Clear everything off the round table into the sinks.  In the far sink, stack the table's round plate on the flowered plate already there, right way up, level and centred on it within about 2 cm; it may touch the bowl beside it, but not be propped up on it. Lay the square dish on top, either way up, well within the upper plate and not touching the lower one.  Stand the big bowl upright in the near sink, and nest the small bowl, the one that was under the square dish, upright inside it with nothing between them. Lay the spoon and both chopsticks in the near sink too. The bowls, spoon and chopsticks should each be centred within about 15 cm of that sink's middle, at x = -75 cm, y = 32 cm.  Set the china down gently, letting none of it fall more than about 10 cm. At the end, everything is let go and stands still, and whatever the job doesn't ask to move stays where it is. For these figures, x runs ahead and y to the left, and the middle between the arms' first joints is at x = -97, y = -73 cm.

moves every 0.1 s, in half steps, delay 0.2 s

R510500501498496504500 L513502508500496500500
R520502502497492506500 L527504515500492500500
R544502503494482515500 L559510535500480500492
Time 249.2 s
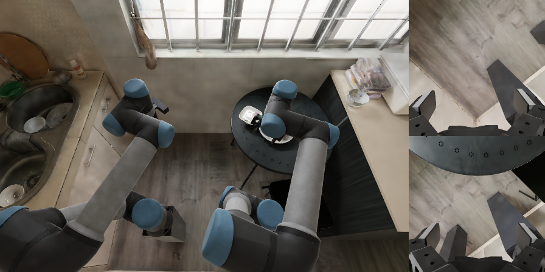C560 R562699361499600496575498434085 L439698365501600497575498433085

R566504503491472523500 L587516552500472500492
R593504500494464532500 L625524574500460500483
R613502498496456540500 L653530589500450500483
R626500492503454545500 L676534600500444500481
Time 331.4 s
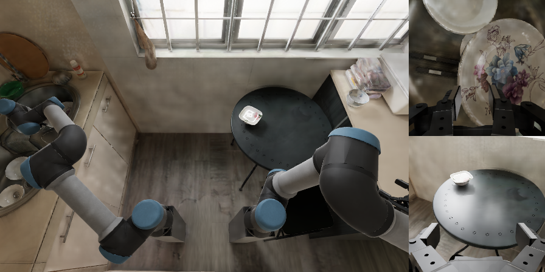C560 R665686301463547580591500542085 L250754426488593535511466593032

L502490502
L502494500
hold
hold
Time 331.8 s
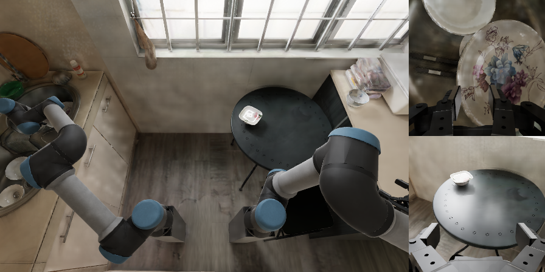C560 R665686301463547580591500542085 L250753427487593535512466593032

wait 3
L508488501
L514474500
L538444500
L561418499502502500500
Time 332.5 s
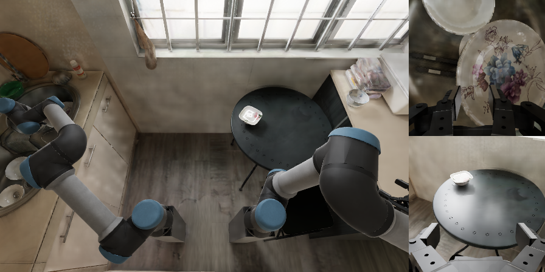C560 R665686301463547580591500542085 L251752427487593535512466593032

L605404500504506498500
L641394500506510497500
L683412502509516495500
L713434504511522495500
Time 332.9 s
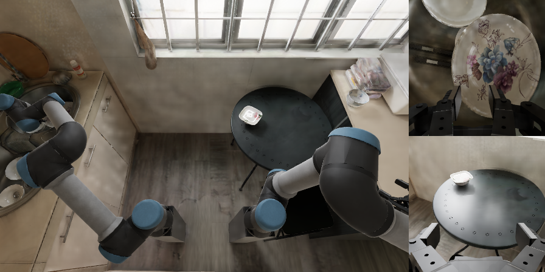C560 R665686301463547580591500542085 L257744427487592536512466593032

L735454504513526493500
L747470503513528493500
L753480504513528493500
L755484504513528493500
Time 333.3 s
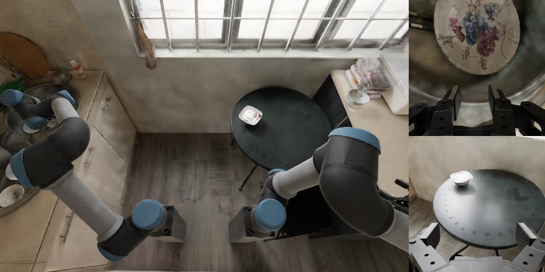C560 R665686301463547580591500542085 L281735427492591540519461590032

L757486504515530494500
L757488504515530492500
L757490504515530492500
L757490504515530492500
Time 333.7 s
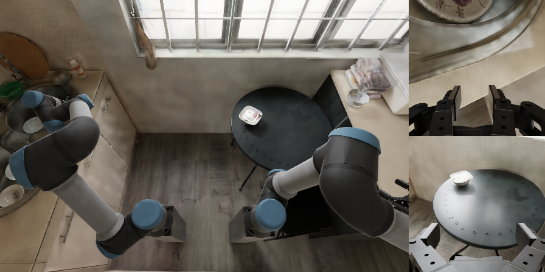C560 R665686301463547580591500542085 L311732428500589546528456585032

L757494504515532490500
L757496504515532490500
L757500506515534488500
L757504506515536488500
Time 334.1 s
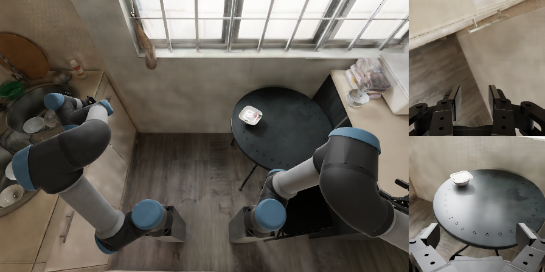C560 R665686301463547580591500542085 L342731429509586551537450578032

L757508506516538486500
L757510506516538486500
L757512506514540483500
L757512506514540483500
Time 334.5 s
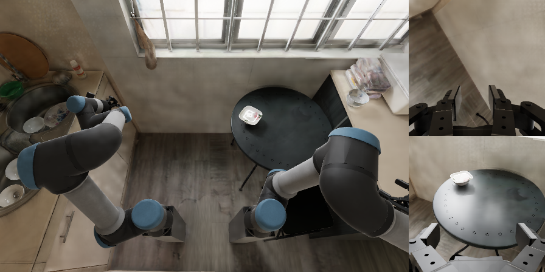C560 R665686301463547580591500542085 L373731430521581554545443569032

L757514506514540483496
L757514506512540483500
L757514506512540481500
L757514506512540481490
